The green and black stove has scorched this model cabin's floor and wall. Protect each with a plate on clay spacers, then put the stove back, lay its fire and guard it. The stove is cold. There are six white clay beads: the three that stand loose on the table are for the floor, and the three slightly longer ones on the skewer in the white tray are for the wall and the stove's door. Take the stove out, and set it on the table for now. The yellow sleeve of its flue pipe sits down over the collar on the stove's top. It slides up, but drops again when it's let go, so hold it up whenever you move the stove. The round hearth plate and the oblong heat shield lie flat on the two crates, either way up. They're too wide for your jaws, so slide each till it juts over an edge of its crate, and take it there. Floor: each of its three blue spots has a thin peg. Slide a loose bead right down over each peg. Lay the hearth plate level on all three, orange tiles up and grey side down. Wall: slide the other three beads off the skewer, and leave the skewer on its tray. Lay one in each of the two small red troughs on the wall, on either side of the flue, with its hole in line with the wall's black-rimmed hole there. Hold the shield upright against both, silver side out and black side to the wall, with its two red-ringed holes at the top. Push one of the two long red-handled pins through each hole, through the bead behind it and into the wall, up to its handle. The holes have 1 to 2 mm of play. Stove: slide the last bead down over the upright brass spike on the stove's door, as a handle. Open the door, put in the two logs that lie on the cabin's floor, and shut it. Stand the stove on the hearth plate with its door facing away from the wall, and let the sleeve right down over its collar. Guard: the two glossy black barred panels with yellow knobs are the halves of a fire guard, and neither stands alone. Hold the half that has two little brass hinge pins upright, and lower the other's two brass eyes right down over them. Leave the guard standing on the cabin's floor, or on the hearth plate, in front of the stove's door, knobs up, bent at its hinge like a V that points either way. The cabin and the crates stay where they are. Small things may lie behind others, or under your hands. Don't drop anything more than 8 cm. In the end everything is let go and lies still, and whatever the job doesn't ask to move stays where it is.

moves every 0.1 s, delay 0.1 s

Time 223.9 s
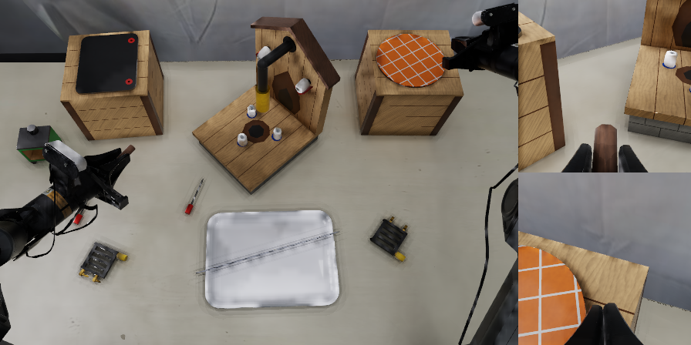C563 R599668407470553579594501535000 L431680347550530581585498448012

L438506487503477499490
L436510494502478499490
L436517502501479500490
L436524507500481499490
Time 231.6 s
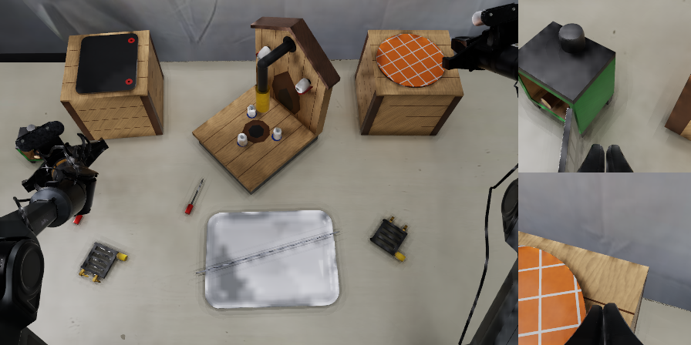C563 R599668407470553579594501535000 L400698360453564560579501561000

L500528496497501496500
L492517486499507498500
L488511479499512499500
L484506478499517500500
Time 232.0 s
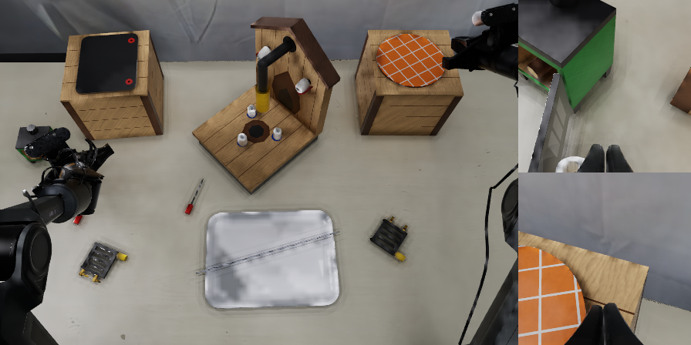C563 R599668407470553579594501535000 L398704357457567560582500558000

L482501481500520500500
L480500486500521500500
L478500488499522499500
L477501493499522499500
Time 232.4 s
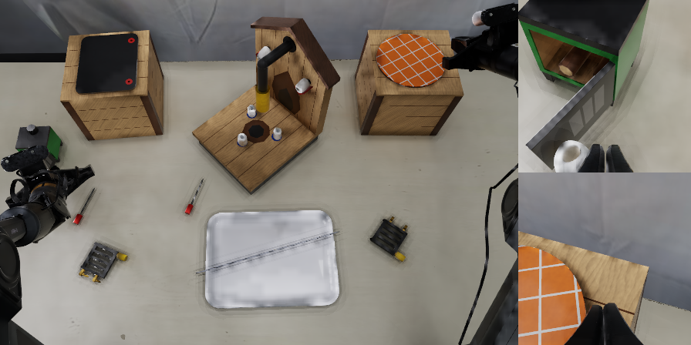C563 R599668407470553579594501535000 L390704352471566569592500539000

L475501495498522500500
L473500502498521500500
L472501507498520500500
L479502509499516500500
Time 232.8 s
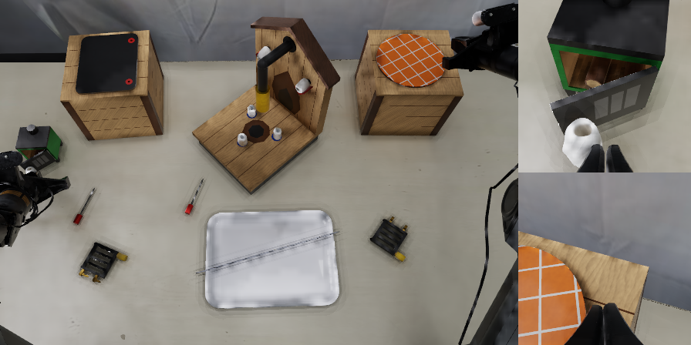C563 R599668407470553579594501535000 L381704352487567573599501517000

L486502509499512500500
L491503509500508500500
L493502509500506499500
L495502508500504499500
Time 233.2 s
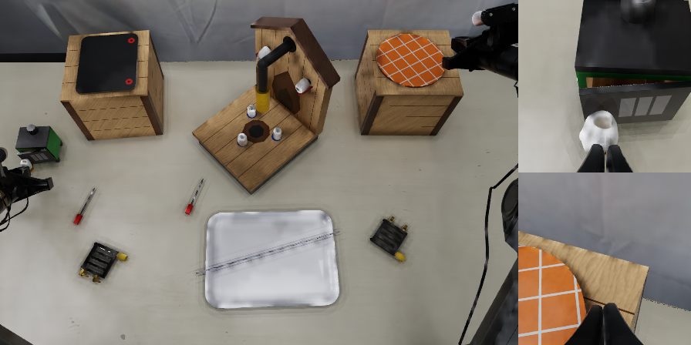C563 R599668407470553579594501535000 L377704354495567574600501506000

L497502508
L498502506
L498502503
L500496495
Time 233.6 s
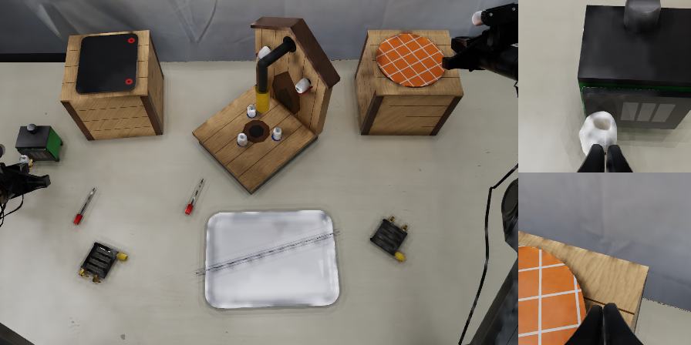C563 R599668407470553579594501535000 L376704356497567574600500504000

L500490487
L497481486501499501500
L494473487502498503500
L485469507505495507500
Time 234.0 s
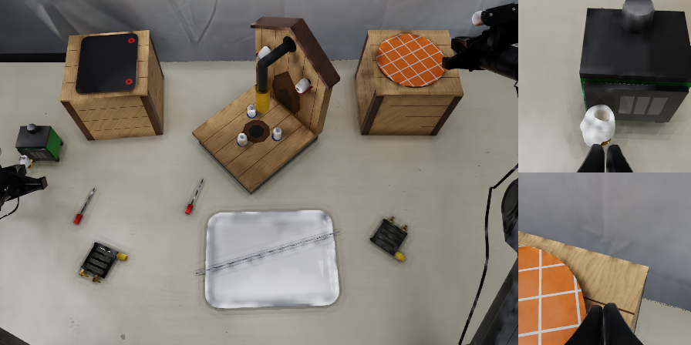C563 R599668407470553579594501535000 L375699353496566575600502504000

L478469525507493510500
L472468538509490513500
L471466544509489514500
L476468546508488512500
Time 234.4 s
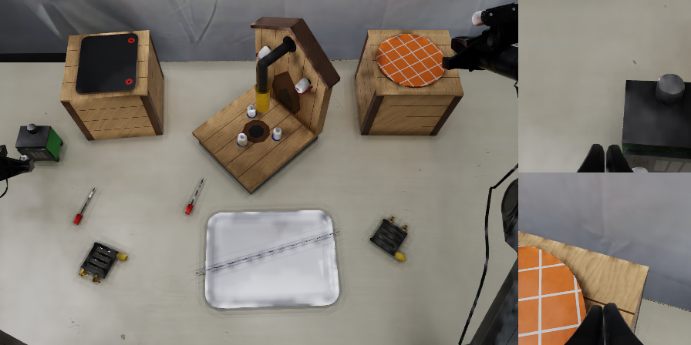C563 R599668407470553579594501535000 L368687363482557581598514512000

L479469546506488510500
L489471548505488506500
L497473549504488503500
L513478549501491499500
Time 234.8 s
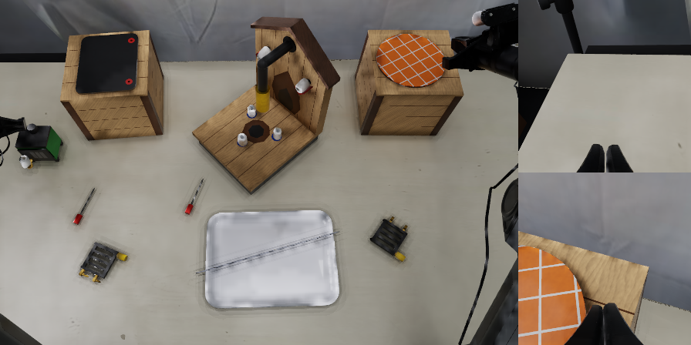C563 R599668407470553579594501535000 L363676380467548581594522525000

L525482548500494496500
L534489542498498493500
L529495528497501493500
L536498527496504491500
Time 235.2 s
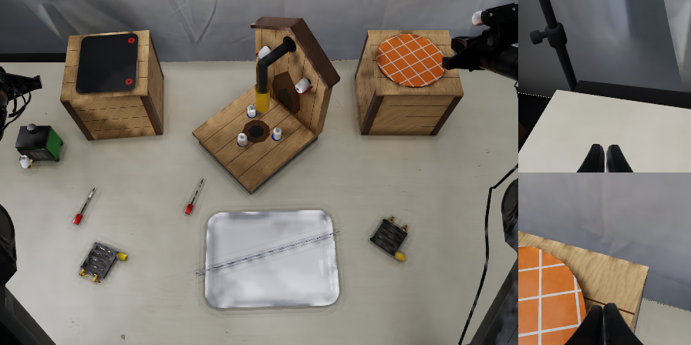C563 R599668407470553579594501535000 L372670394466548581594518529000

L546497528497507490500
L558496531497510489500
L563495529498512489500
L563494525498513489500
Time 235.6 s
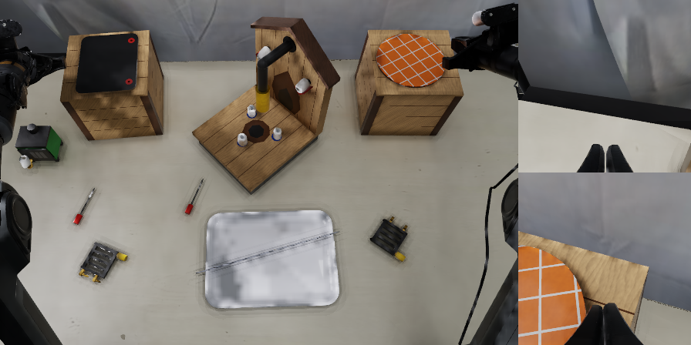C563 R599668407470553579594501535000 L388668404479553582598508520000

L550496518498511491500
L539497512498509493500
L522500506499505496500
L511501503499503498500
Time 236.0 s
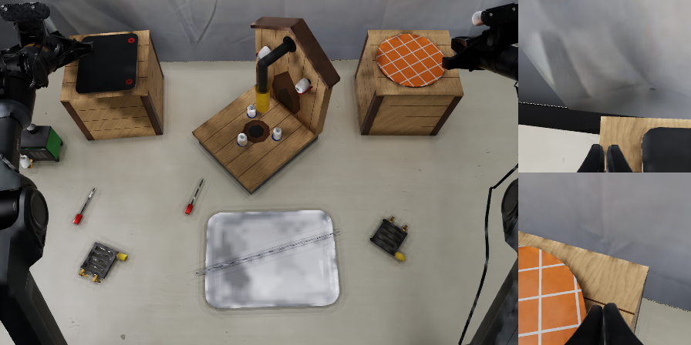C563 R599668407470553579594501535000 L401666409491555583599501510000

L505502502
L503502501
L503502501
L503502501
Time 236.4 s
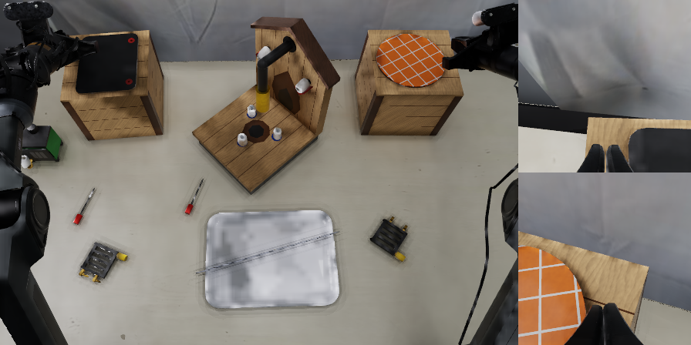C563 R599668407470553579594501535000 L402666409492555583600500509000

L503502501
L502502501
L502502501
L503502501
L502501501
L502501501
L503502501
L503501501
R498503506 L502505507
R496507512 L502509513
R495511514 L502513516
R495515514 L502516515
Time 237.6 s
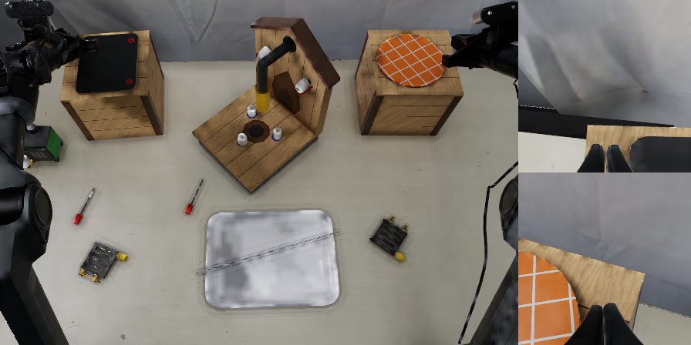C563 R599669410470552580594500535000 L402668413492555583600500509000

R496516509 L503516509
R499515505 L503515505
R501513502 L503513502
R502513501 L503513502
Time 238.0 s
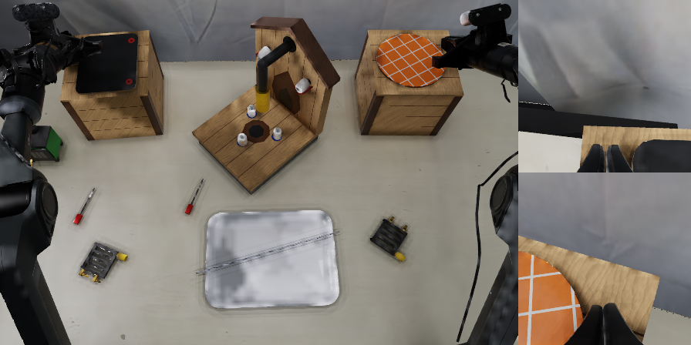C563 R596673412469553579593500536000 L401673414492556583600500509000

R502512500 L503510502
R502510500 L503507502
R496508498 L509505501500504499500
R491506496 L515503501500507499500
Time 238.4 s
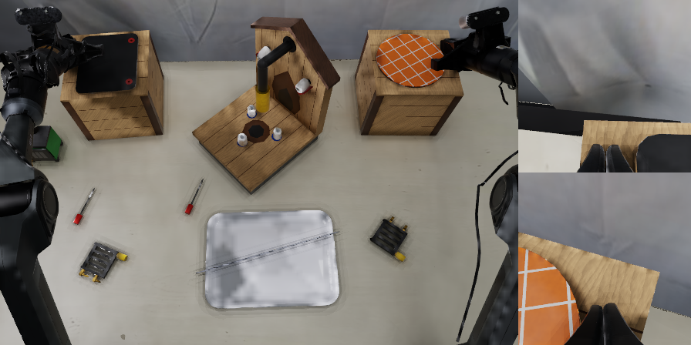C563 R596675412470553579594500535000 L402675415493556583600500508000

R486505494 L519503501500510500500
R484503493 L520503501499511500500
R480503493 L522504500499513500500
R479503493 L523505498498514499500
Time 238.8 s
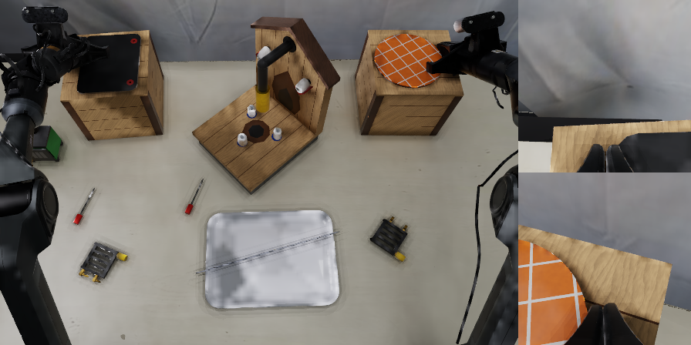C563 R593675411471552580594500534000 L407674415502555584600501497000

R479503492 L523505497498516499500
R479504492 L522505497498516499500
R480503492 L522504496499517500500
R480503492 L522504495499517500500
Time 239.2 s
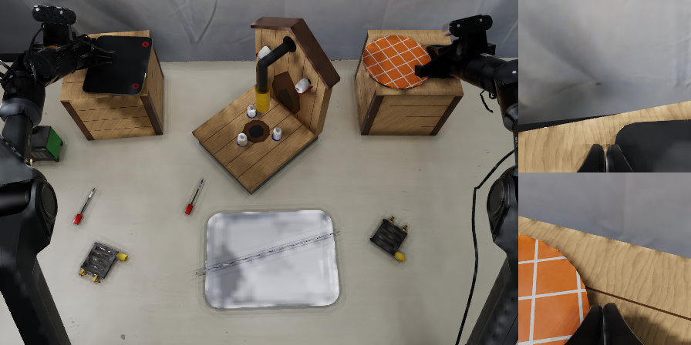C563 R587675409471552580594500534000 L413674415515555582598501481000

R481503492 L522504494499517499500
R481503493 L523504494498517499500
R487503495 L522504493498517499500
R492503496 L522503491499516499500
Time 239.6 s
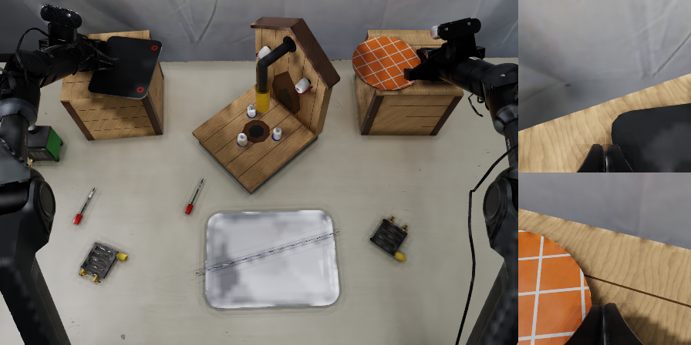C563 R582675407471552580594500534000 L419675413529556578594501465000

R498494497 L521503490499515499500
R501484498 L520503491499514499500
R500473494499501502514 L515503494499510498500
R499463490499503503506 L510503496499506498500
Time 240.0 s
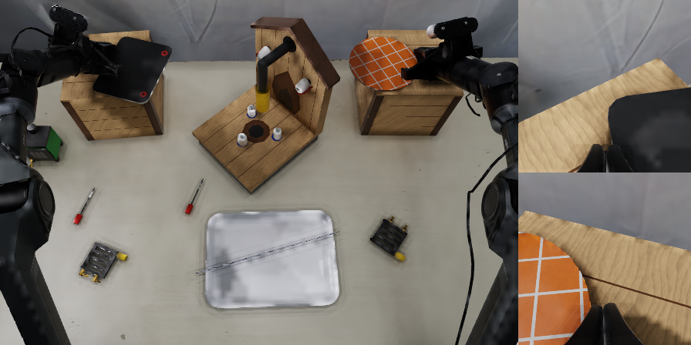C563 R582673407471553580594500534003 L423675411538556574588502453000

R492457477499509507500 L505493498499504498500
R487455467500514509500 L501483500499503498500
R483460462501517512506 L503475495500502503514
R482466461502518513506 L505472489502502508506
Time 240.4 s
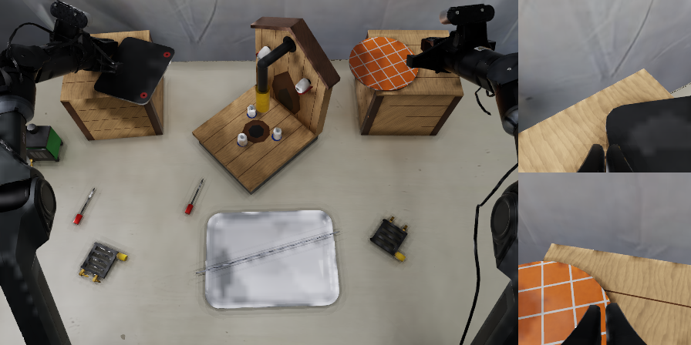C563 R579658398477551583597509521004 L425671411541555573587502450004

R484473463503518514506 L508476482504502515500
R485476465504518514500 L514479477506503519500
R488478469505517515505 L519485472508504521506
R489480471507516515500 L520488470509504522506
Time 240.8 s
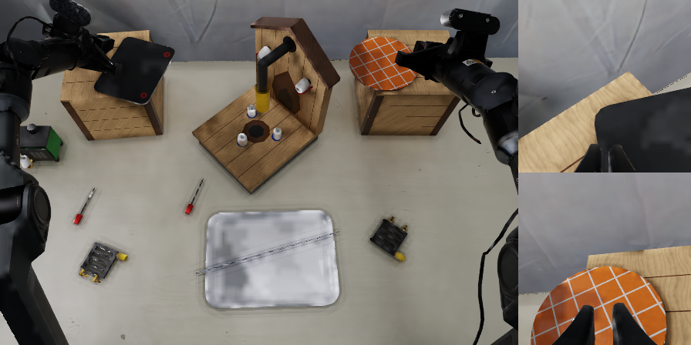C563 R572648386486545588597525503010 L427664404532559574584520449004

R490483474508514516505 L519491467510504522507
R490485476508514516500 L518492466511503522505
R490486479509513517505 L516494464511502522507
R490487481509513519500 L515495464511501522505
